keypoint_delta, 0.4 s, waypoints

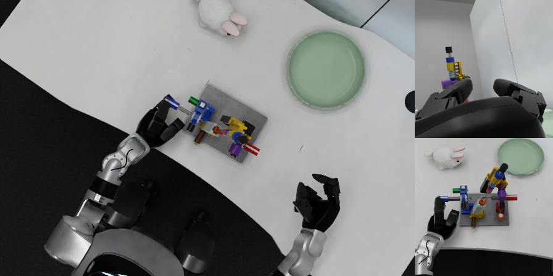R 225 1221 -6, -45 -41 80, 82 17 55, 28, tips -10 56 134, -11 93 132, -47 33 64. L -88 1255 176, 50 -67 54, 29 72 63, 15, tips 4 70 123, 6 93 129, 44 39 55. Camera 1392, 0 100 7, 100 0 0

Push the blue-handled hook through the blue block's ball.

R500500500494499496505501504t500501500i500500500m500500500 L503501500495489490504510508i500500500
